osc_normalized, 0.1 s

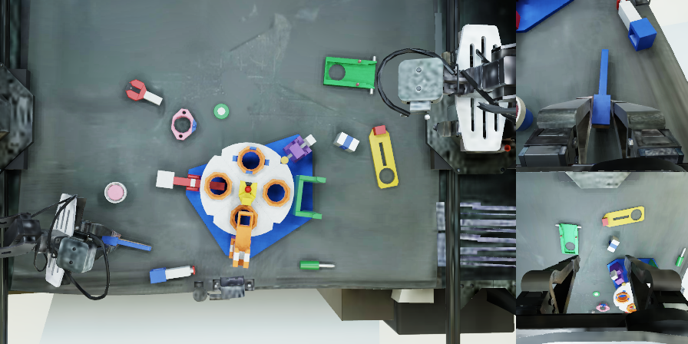R -6 -292 242, 0 10 -100, -100 1 0, 57. L -222 230 23, -12 -67 -73, -98 20 -2, 15. Camera -122 0 852, 3 -6 -100, 0 -100 6

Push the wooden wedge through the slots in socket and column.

[0.000, 0.000, 0.000, 0.000, 0.000, 0.000, -0.83, -0.010, -0.087, 0.012, -0.018, 0.011, 0.021, 1.00]
